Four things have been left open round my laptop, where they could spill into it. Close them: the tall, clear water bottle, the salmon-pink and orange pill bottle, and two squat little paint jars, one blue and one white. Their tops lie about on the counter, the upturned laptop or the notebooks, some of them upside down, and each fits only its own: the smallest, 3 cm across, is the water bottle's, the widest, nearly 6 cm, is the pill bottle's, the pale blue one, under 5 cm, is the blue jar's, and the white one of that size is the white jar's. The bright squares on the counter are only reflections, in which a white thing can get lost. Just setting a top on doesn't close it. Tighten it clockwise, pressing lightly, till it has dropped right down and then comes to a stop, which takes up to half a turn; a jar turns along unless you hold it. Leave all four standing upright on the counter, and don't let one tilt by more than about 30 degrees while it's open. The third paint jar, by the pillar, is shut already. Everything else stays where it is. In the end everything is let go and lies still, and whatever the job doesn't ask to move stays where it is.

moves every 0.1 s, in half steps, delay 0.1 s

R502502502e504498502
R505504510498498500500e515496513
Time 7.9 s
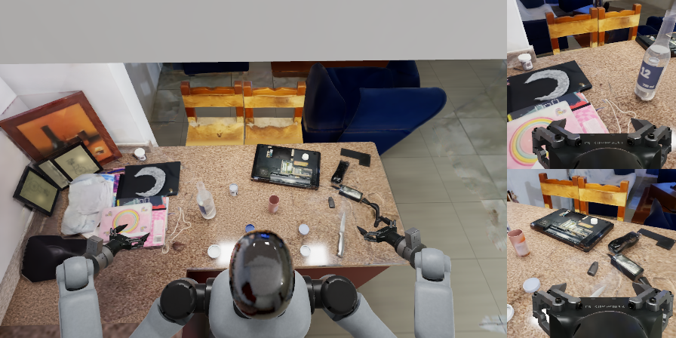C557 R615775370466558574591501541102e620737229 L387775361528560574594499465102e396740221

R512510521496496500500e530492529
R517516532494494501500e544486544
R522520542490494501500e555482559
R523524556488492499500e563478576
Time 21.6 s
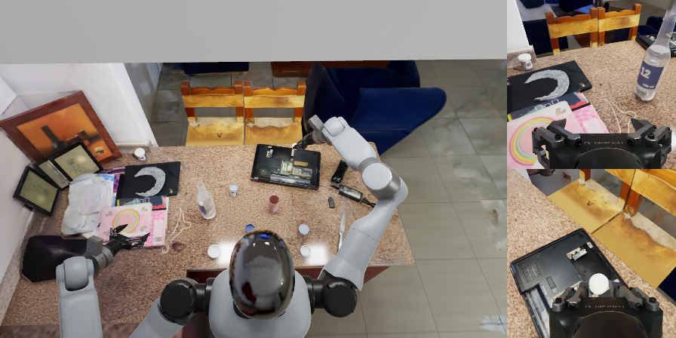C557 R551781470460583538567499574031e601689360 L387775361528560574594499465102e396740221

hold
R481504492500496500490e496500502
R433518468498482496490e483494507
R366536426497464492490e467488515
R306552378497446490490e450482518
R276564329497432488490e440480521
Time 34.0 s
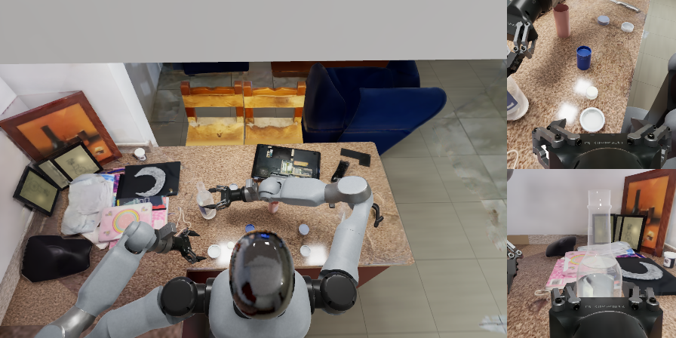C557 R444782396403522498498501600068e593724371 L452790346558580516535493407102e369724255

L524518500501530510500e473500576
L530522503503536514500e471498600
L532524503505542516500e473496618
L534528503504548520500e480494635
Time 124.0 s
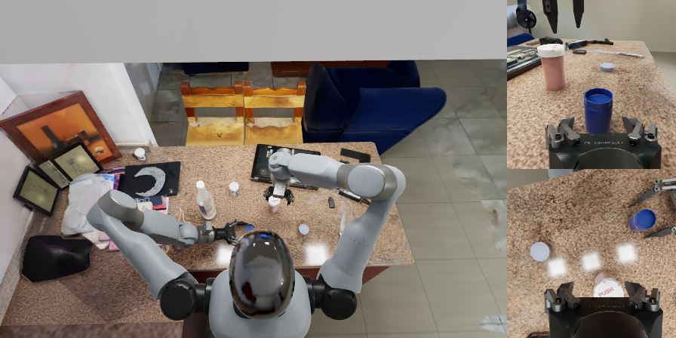C557 R527786392500600499402500522081e583659346 L500814372589541521523500403078e388703345

hold
L500500500500500500460
L500500500500500500460
L500500500500500500460
L500500500500500500460
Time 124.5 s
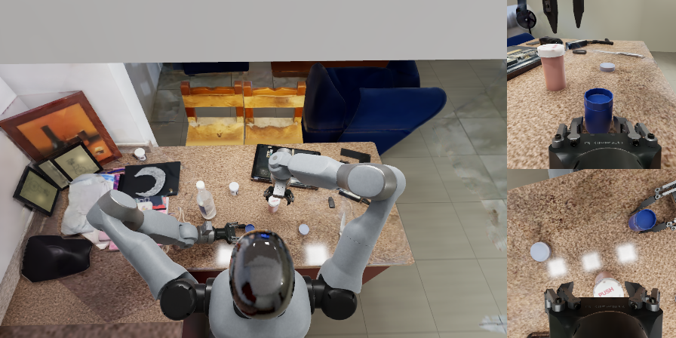C557 R527786392500600499402500522081e583659346 L500814372589541521523500403041e388703345

L500500500500500500460
L500500500500500500460
L500500500500500500460
hold
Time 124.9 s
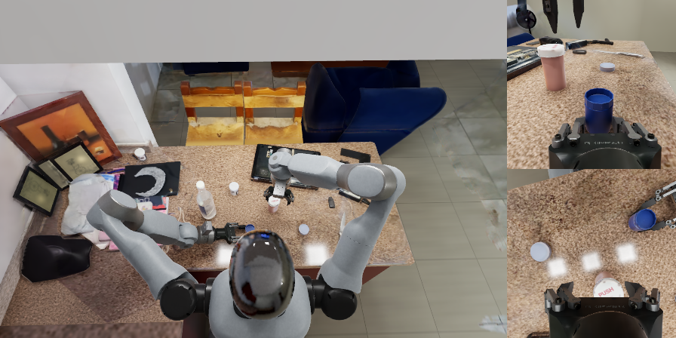C557 R527786392500600499402500522081e585659345 L500814372589541521523500403041e388703345

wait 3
R539506489498498496500e521502492
R610522466493490489500e560506477
R627526455491490489500e571508470
R569514470492498495500e542504482
R515502489
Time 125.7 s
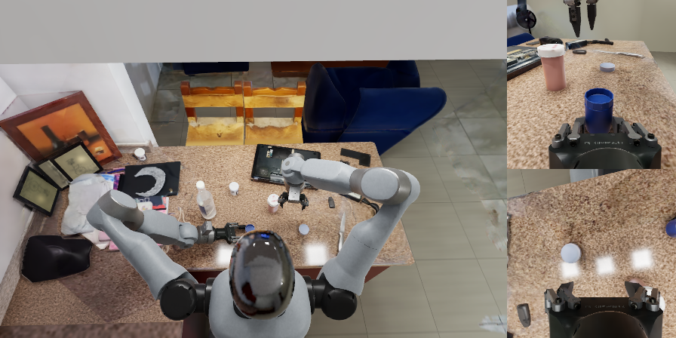C557 R545790386506600495401507516081e592660343 L500814372589541521523500403041e388703345

hold
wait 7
R519520494498500504500e524516502
R557572469489502511500e576556509
R586618433479506514500e612592510
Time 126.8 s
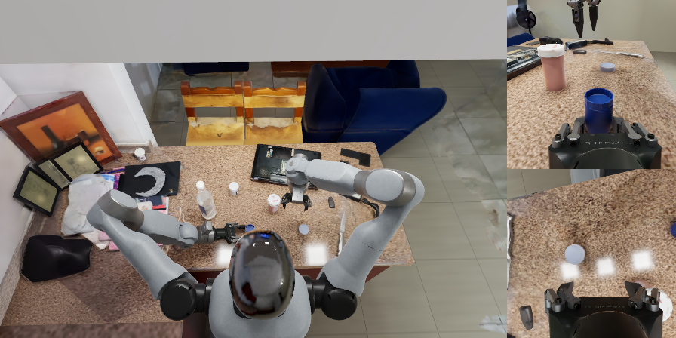C557 R550794386502600494401503516081e599664342 L500814372589541521523500403041e388703345

R571608424479508512500e594584504
R528554454489504507500e544542500
R501514484
R498502496
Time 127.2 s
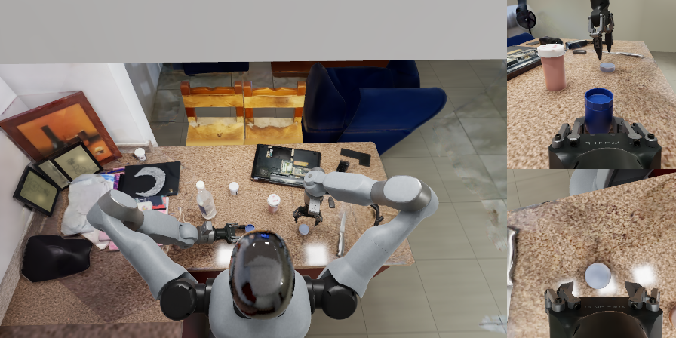C557 R559808377497599485402500519081e611674343 L500814372589541521523500403041e388703345

hold
hold
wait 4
R498514498500500500489
R498524498500500500489
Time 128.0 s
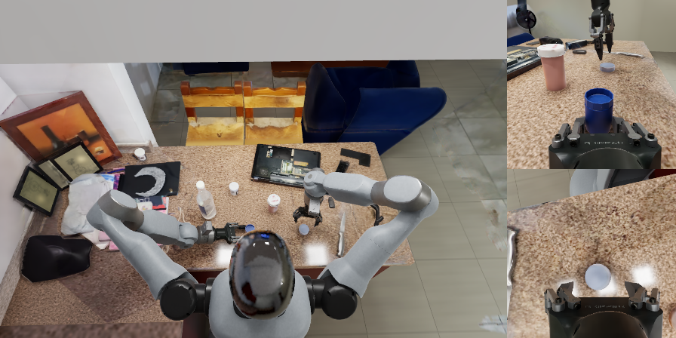C557 R559809377497599485402499519078e611675343 L500814372589541521523500403041e388703345

R501530494498500500491
R500530496
R502532498
R502530498
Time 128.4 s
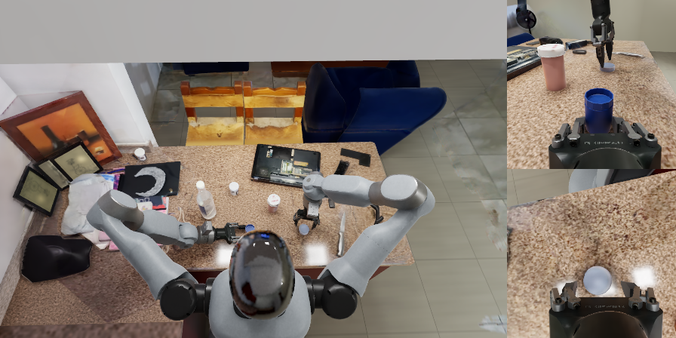C557 R559815376496599485402499519070e611678346 L500814372589541521523500403041e388703345

R502520498
R502508500500500498460
R504502502500500498460
R504500502500500500460
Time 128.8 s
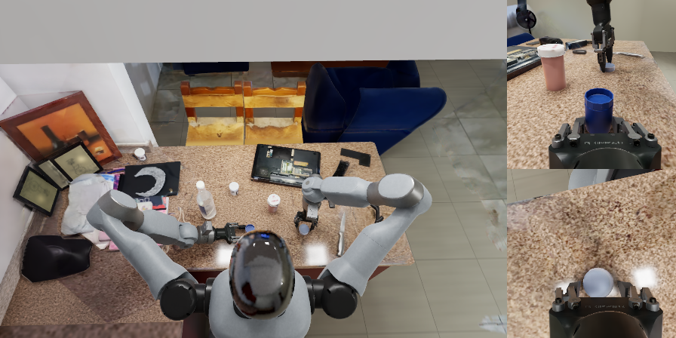C557 R558817375496599485402499519047e611679347 L500814372589541521523500403041e388703345

R504502500500500500460
R504502500500500500460
R504502500500500498460
R504466500
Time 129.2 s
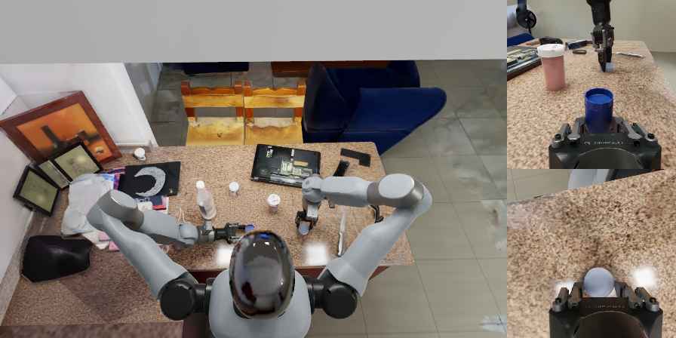C557 R558817375496599484402499518047e610678347 L500814372589541521523500403041e388703345

R504430500
R474408520499488490490
R447408535496476480490
R457442534499480484490
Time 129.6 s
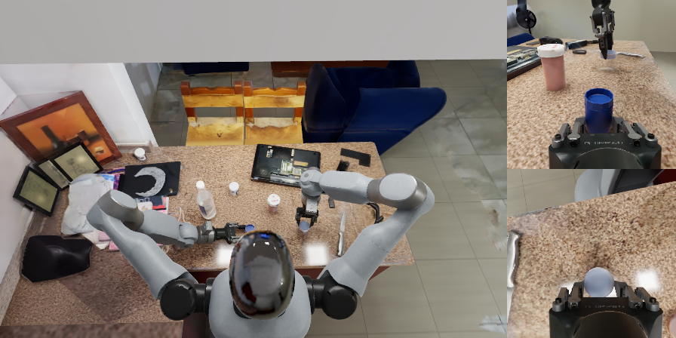C557 R554802376505598481401508511047e606672345 L500814372589541521523500403041e388703345

R484480521503494494490e479494508
Re508508501
hold
hold
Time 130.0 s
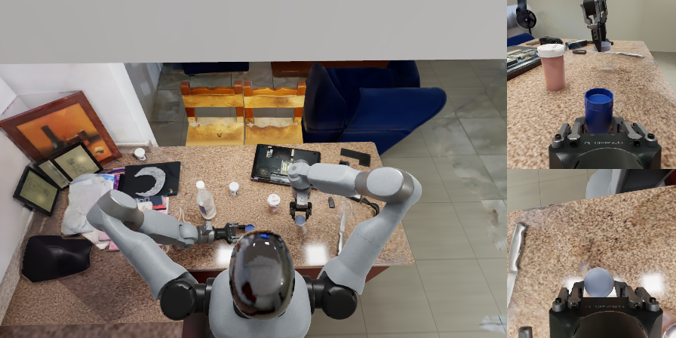C557 R553800379508598482401510508047e598669349 L500814372589541521523500403041e388703345

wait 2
R479496510500494500490e487502509
R423488525502476502490e451504534
R347484530504456504490e402512559
R282482515503442508490e367524574
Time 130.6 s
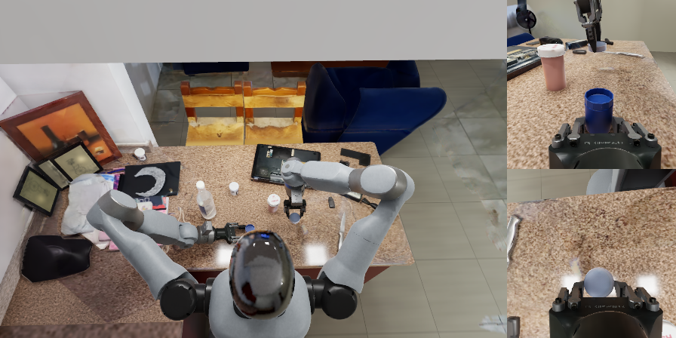C557 R538797383510598484401509493047e589671354 L500814372589541521523500403041e388703345

R253486480499438512490e357538571
R273490454495446514490e371542555
R345494454495466512490e413532532
R434498478497486506490e465514513
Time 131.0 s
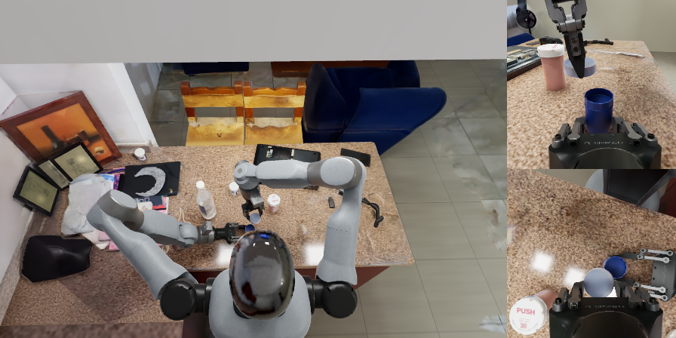C557 R496795376507599486409500459047e568676364 L500814372589541521523500403041e388703345

R486500495
hold
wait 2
R507512489e504504502
R519534466e512510505
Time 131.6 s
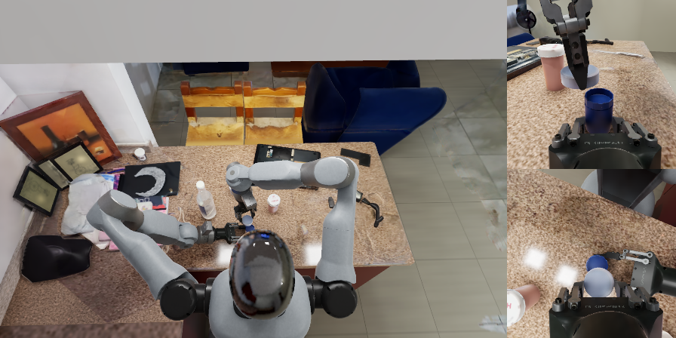C557 R494795376506599486409500458047e565678365 L500814372589541521523500403041e388703345

R522540456e516510505
R515524469e508506503
R505506490
hold
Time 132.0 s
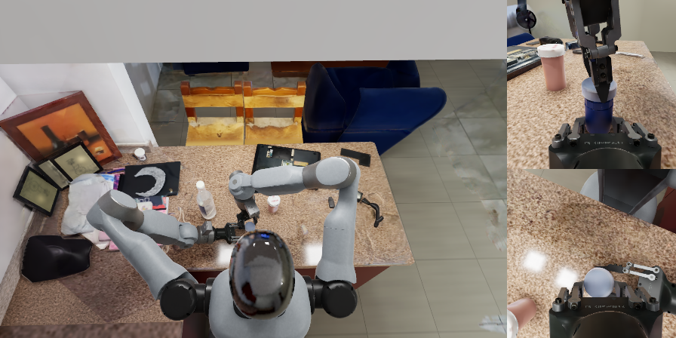C557 R497800370507599485410500457047e566679366 L500814372589541521523500403041e388703345

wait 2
R502504500
R502508500
R500510498e524542520
R500508496e530554525
